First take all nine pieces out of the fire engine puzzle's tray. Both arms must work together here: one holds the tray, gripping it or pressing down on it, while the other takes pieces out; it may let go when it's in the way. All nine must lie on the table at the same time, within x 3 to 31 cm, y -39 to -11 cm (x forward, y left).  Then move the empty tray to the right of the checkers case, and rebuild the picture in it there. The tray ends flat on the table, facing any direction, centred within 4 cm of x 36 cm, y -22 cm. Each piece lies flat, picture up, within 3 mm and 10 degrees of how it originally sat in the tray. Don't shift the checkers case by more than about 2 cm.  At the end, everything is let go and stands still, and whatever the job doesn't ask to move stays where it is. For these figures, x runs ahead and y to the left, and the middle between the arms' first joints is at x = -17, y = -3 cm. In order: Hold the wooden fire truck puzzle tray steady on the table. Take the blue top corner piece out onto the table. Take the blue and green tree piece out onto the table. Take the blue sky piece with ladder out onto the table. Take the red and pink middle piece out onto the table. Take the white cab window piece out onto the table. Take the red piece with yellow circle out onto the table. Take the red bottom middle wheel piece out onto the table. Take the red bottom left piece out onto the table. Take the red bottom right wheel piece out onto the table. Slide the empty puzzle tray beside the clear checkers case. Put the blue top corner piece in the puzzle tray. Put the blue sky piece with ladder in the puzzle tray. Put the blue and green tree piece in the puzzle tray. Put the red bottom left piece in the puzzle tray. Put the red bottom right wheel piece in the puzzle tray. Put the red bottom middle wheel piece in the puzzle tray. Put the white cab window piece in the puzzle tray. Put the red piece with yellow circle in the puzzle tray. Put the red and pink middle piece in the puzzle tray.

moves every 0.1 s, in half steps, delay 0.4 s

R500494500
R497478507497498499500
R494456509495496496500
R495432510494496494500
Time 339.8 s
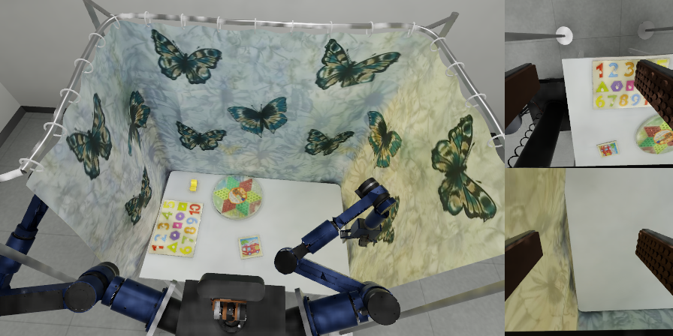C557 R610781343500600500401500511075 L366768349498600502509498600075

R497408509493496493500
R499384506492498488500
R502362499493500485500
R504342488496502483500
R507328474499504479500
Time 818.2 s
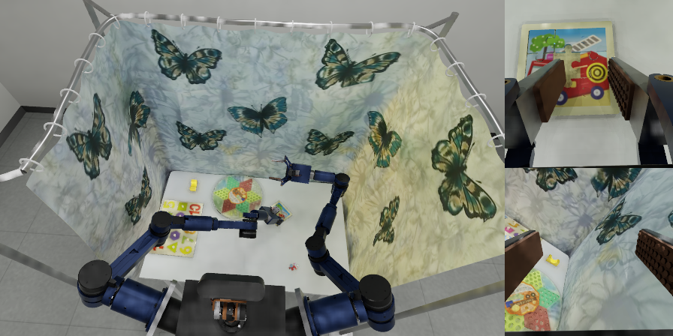C557 R525769426401502517511434574075 L545844401547581536562500421037

L503498486
L500500500
hold
hold
L519514433500512500500
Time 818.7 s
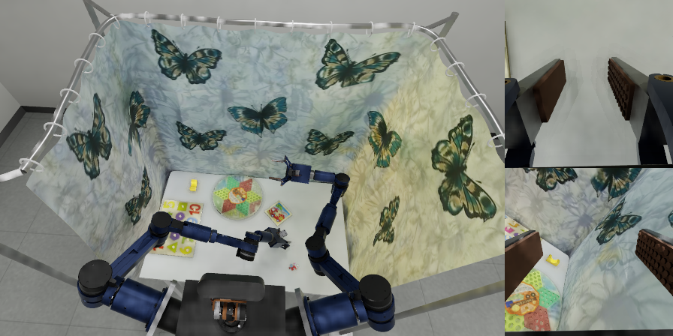C557 R525769426401502517511434574075 L553842370552581527545500411037

L549530311500536500500
L553524280499540498500
L527508380499520498500
L504502473
hold
hold
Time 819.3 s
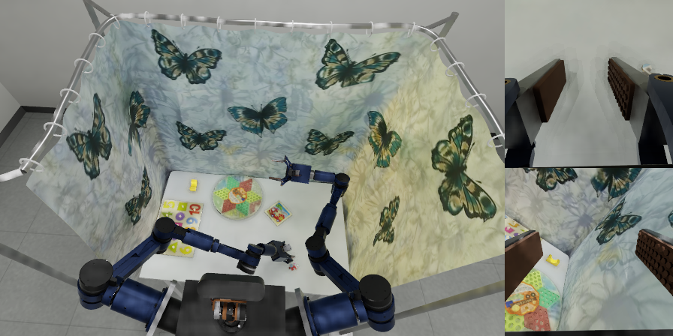C557 R525769426401502517511434574075 L559846347556581519531501405037

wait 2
L500502500
L501504502
L501506502
L501506502
L500504500
L499504498
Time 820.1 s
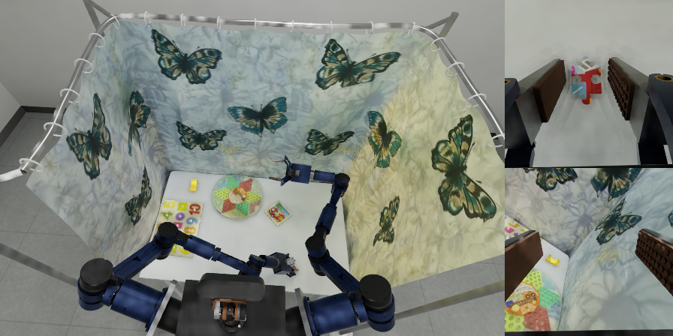C557 R525769426401502517511434574075 L561847338557581516526501404037

L499502498498500501495
L502500499498500501495
L503500501500500500495
L500500500500500500495
L500500500500500500495
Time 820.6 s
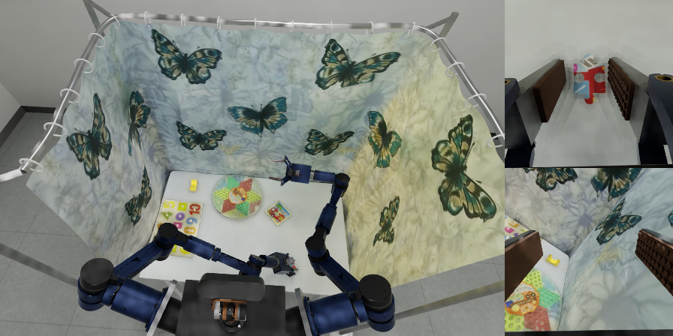C557 R525769426401502517511434574075 L560848339557581516526501404037

L500500500500500500495
L500500500500500500495
hold
hold
hold
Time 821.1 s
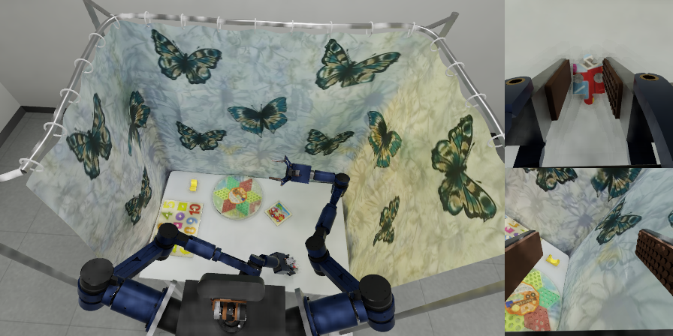C557 R525769426401502517511434574075 L561848339556581516526500404028

hold
hold
L500502500
L499504498
L499504498
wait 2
L500500500500500500495
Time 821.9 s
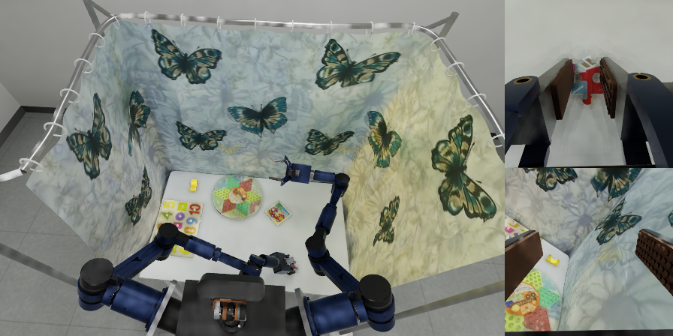C557 R525769426401502517511434574075 L561848339556581516526500404024

L500500500500500500495
L500500500500500500495
L502500499500500500495
L500500500500500500495
L500500500500500500495
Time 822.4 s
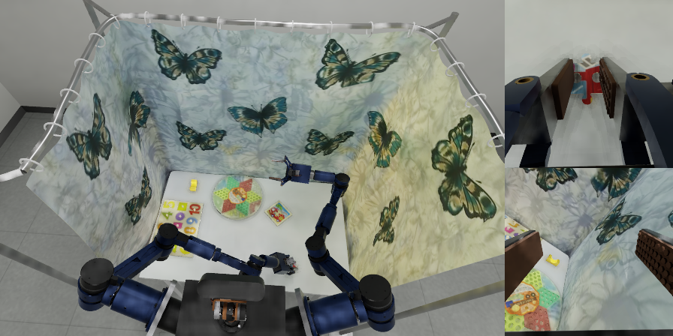C557 R525769426401502517511434574075 L561848339557581516526501403022

L500500500500500500508
hold
hold
hold
L500494500
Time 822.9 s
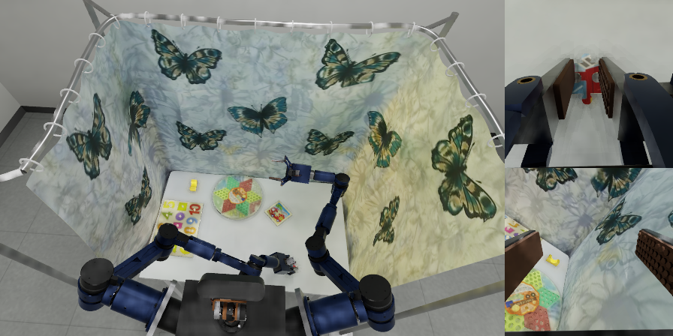C557 R525769426401502517511434574075 L561848339557581516526501403021

L500488500
L499488513500498500500
L495492525500496500500
L494492528500496500500
L494492528500496500500
L495492529502494499500
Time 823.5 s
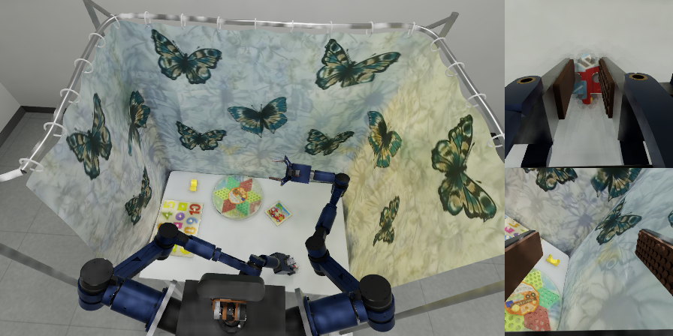C557 R525769426401502517511434574075 L561847339557581516526500403021

L495494529
L494494528500496500500
L495496518
L495498518500496500500
L495498525
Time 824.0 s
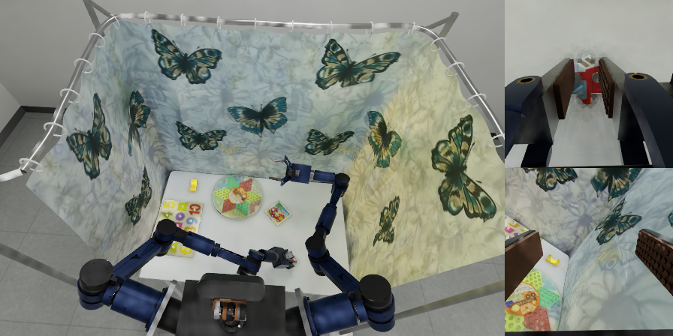C557 R525769426401502517511434574075 L559845346556581518530500405021

L495498529500496500500
L493498530500494500500
L494498528
L494498528500496500500
L494498528500494500500
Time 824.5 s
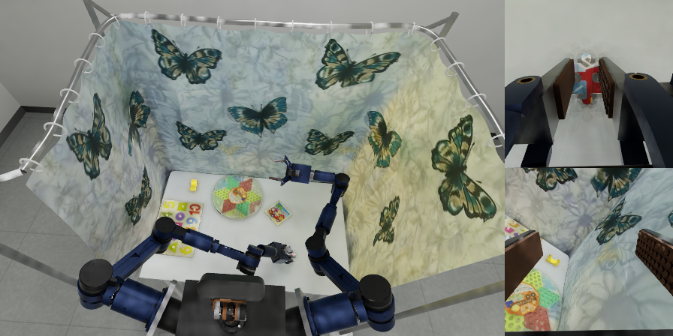C557 R525769426401502517511434574075 L558845352555581520533500406021

L494500528
L494500528500496500500
L493500530500494500500
L495498529500494500500
L494498528
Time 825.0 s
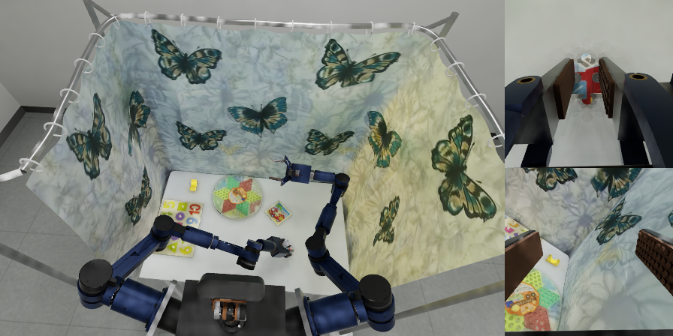C557 R525769426401502517511434574075 L556844359555581522537500407021

L494500528500496500500
L492500529500494500500
L494500528500494500500
L494500528
L494500528500496500500
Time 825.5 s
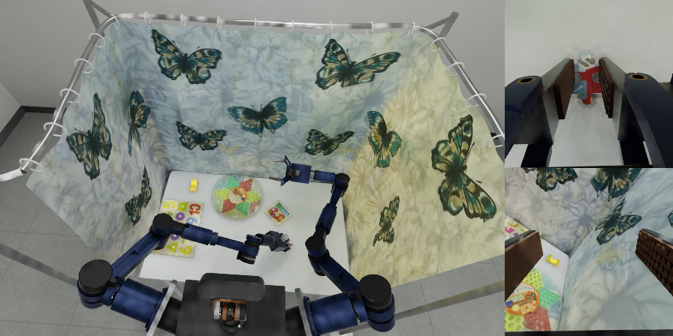C557 R525769426401502517511434574075 L555844366554581524541500409021

L492500529500494500500
L494498528500494500500
L495498529
L494500528500496500500
L494500528500494500500
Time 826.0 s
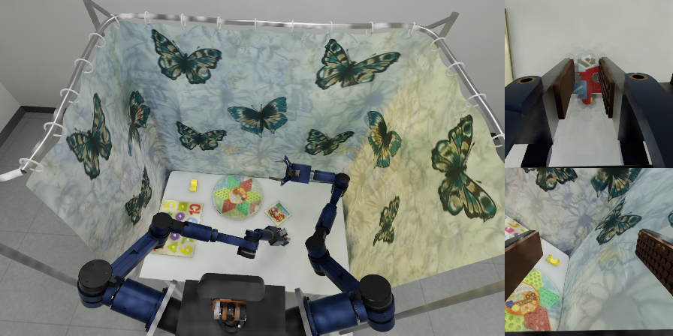C557 R525769426401502517511434574075 L553844373552581527545500411021

L494500528500494500500
L494500528
L494500528500496500500
L494500528500494500500
L494500528500494500500
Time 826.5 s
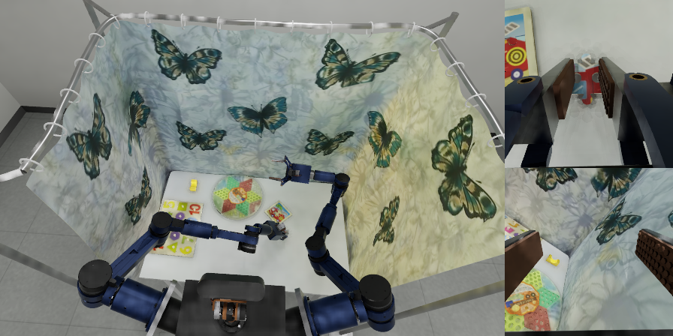C557 R525769426401502517511434574075 L551844381551581529549500413021

L494500528
L494500528500496500500
L494500528500494500500
L494500528502494499500
L494500528
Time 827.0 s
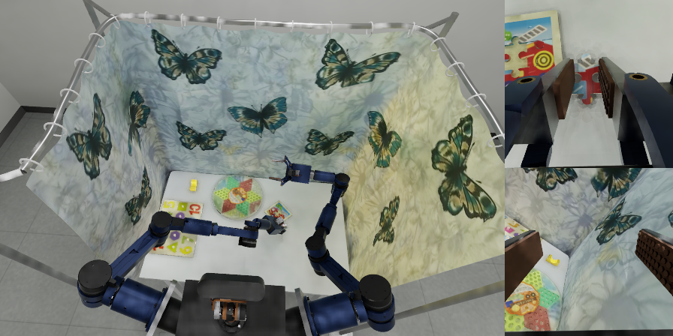C557 R525769426401502517511434574075 L549844389550581531553500415021

L494502528500496500500
L494502528
L495500525500496500500
L498500516
L499500513500496500500
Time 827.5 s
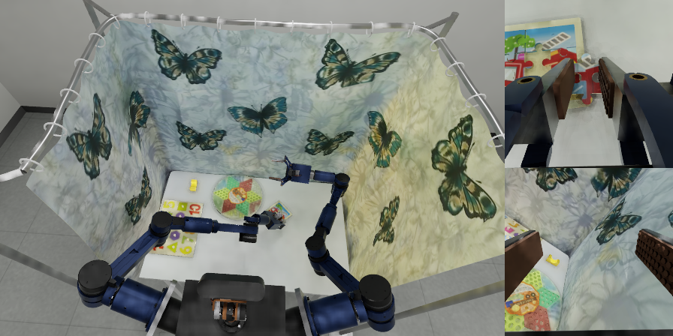C557 R525769426401502517511434574075 L548844396549581534556501417021

L496502517
L496502519
L496502517500496500500
L497500514
L499500513
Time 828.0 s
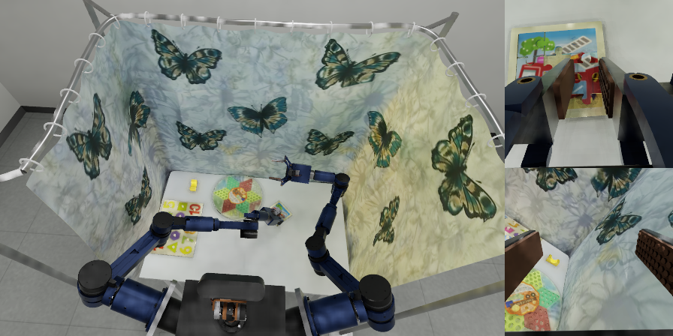C557 R525769426401502517511434574075 L547845401547581535559501419021

L497502514500498500500
L498502511
L498500508
L498500508500498500500
L498500508
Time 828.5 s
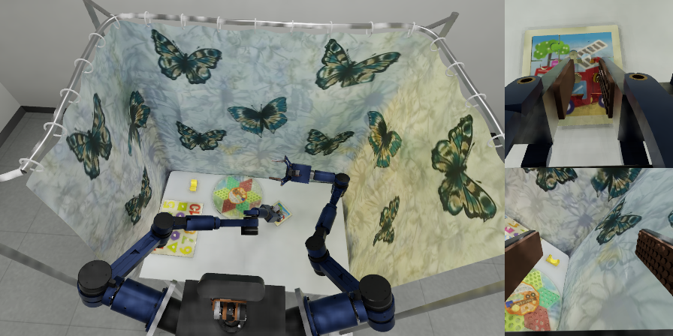C557 R525769426401502517511434574075 L546845406547581536561501421021

L499500506
L499500506
L499502506500498500500
L499500506
L500500504
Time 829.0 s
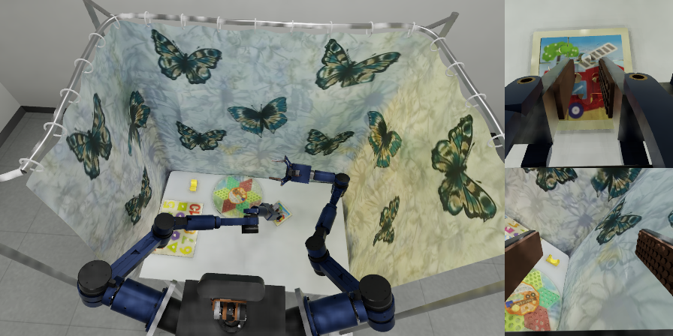C557 R525769426401502517511434574075 L545845408546581537562501422021

L500500504
L500500504
L499500503
L498500504500498500500
hold
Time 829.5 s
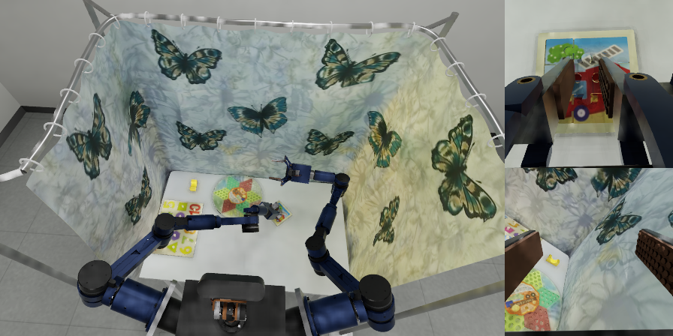C557 R525769426401502517511434574075 L545845409546581538563501422021

L501502502
L500504500
L500506500
L500504500
L500504500
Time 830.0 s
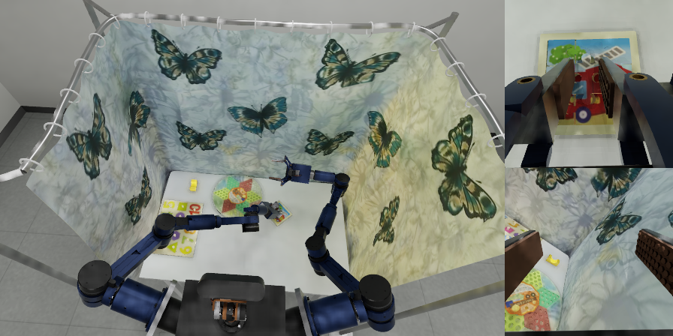C557 R525769426401502517511434574075 L545845410545581538563501423021

hold
hold
hold
hold
L502502499
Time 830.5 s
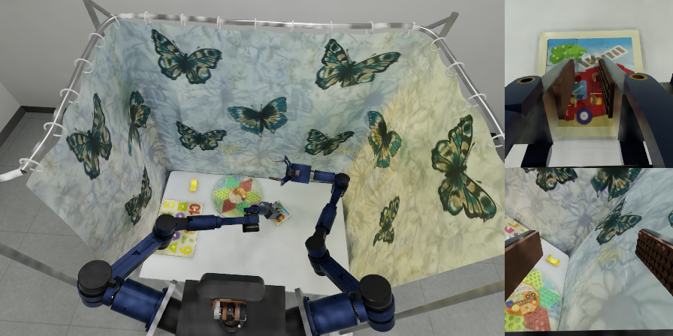C557 R525769426401502517511434574075 L545846410545581538563501423021

L503502498
L502502496
L502504496
L502504499
hold
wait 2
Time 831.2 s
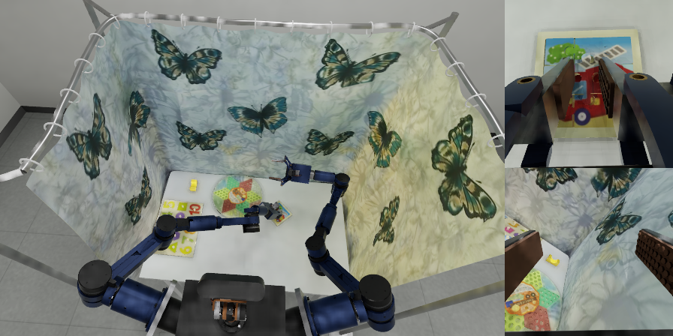C557 R525769426401502517511434574075 L545847410545581538563501423021

hold
hold
L500500500500502500518
L502500499500502500518
L500500500500500500513
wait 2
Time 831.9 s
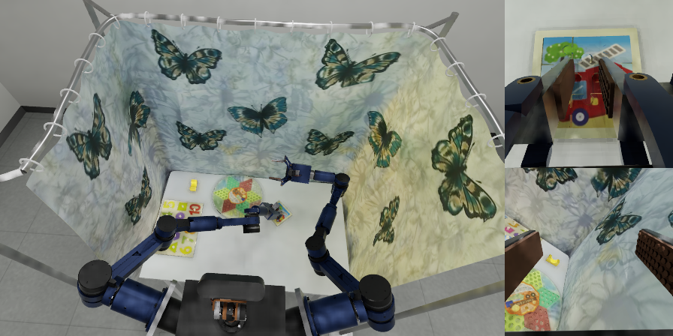C557 R525769426401502517511434574075 L545847410546581538563501422023

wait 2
L500494500
L500490500
L496492498
L495496496
L493496497
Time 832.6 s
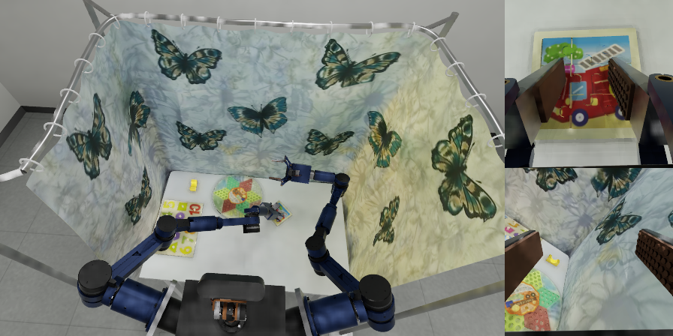C557 R525769426401502517511434574075 L546847409546581537562501422038

L493496497
L493498497
L495498496
L496498498
L496498498
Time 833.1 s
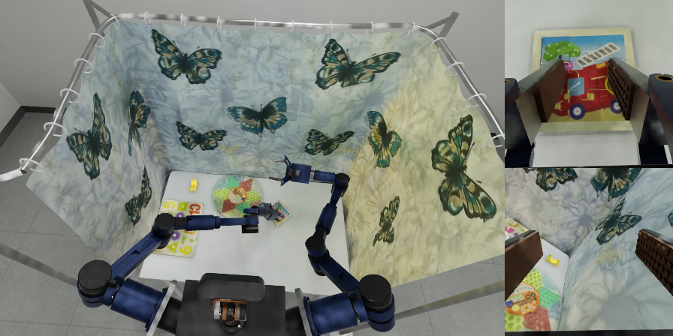C557 R525769426401502517511434574075 L545846408546581537563500422038

L496498498
L496498498
L496500498
L496498498
L496498498
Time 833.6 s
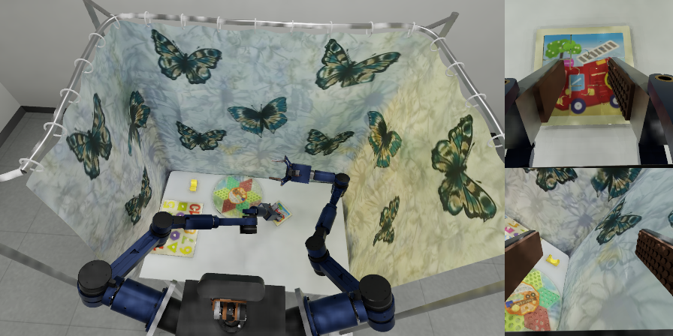C557 R525769426401502517511434574075 L544845407546581537562500422038

L496498498
L496498498
L496498498
L496500498
L497500499
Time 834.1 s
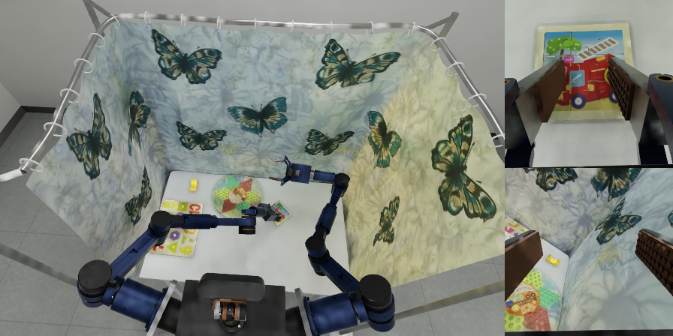C557 R525769426401502517511434574075 L543844407546581537562500422038

hold
hold
hold
hold
L496490498497500502538
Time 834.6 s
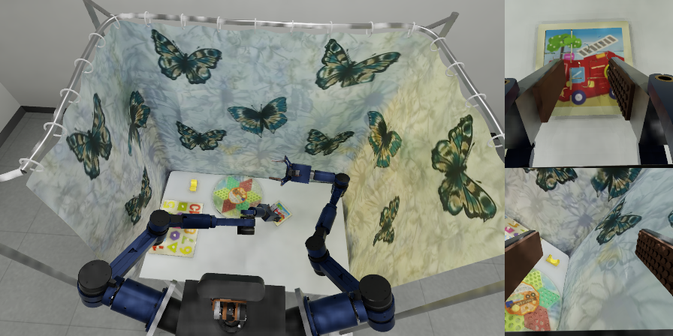C557 R525769426401502517511434574075 L542844406546581537562501422038

L492478495493500507538
L494478499494500506527
L494478499496500505508
L490476495495500508500
L492474495495500508500
L497484499
L501494502
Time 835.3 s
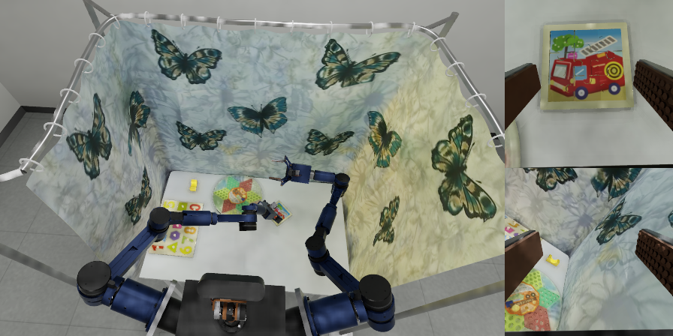C557 R525769426401502517511434574075 L540841406543584534563500422075

hold
hold
hold
hold
hold
